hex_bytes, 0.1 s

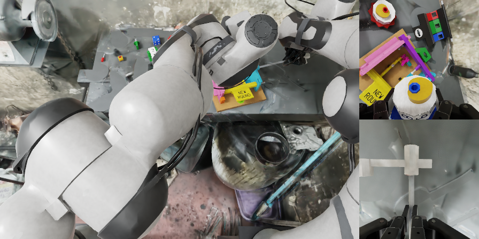R 437 838 619, -2 99 11, 27 11 -96, 8. L 213 701 535, 13 86 49, 32 -50 80, 63. Camera 922, 1 92 39, 100 -1 0

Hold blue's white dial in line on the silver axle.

800800800800800800FFF7B181C864813791739BF5
